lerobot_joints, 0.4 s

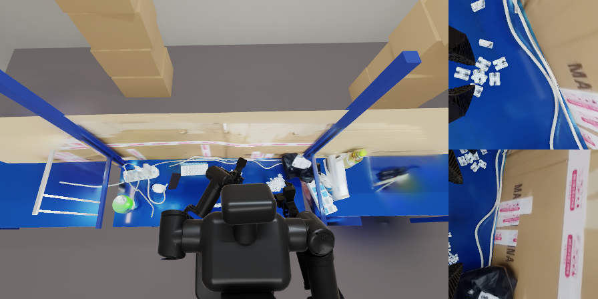R joints 59 -10 -2 -143 -6 25 3, 263 -221 183, 80 13 -59, 15 -99 -1, 95. L joints -4 2 -32 -106 32 83 33, 324 -22 52, 31 -16 -94, -48 -88 -1, 27. Camera 15 55 1390, 34 0 -94, -2 -100 -1
{"right_j1.pos": 58.8, "right_j2.pos": -10.2, "right_j3.pos": -2.4, "right_j4.pos": -142.7, "right_j5.pos": -6.5, "right_j6.pos": 24.8, "right_j7.pos": 2.5, "right_grip.pos": 100, "left_j1.pos": -4.2, "left_j2.pos": 1.8, "left_j3.pos": -32.0, "left_j4.pos": -106.1, "left_j5.pos": 32.2, "left_j6.pos": 83.1, "left_j7.pos": 33.0, "left_grip.pos": 29}

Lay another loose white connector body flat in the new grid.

{"right_j1.pos": 58.8, "right_j2.pos": -10.2, "right_j3.pos": -2.4, "right_j4.pos": -142.7, "right_j5.pos": -6.5, "right_j6.pos": 24.8, "right_j7.pos": 2.5, "right_grip.pos": 100, "left_j1.pos": -5.3, "left_j2.pos": 1.0, "left_j3.pos": -32.1, "left_j4.pos": -96.2, "left_j5.pos": 41.8, "left_j6.pos": 71.3, "left_j7.pos": 44.0, "left_grip.pos": 30}
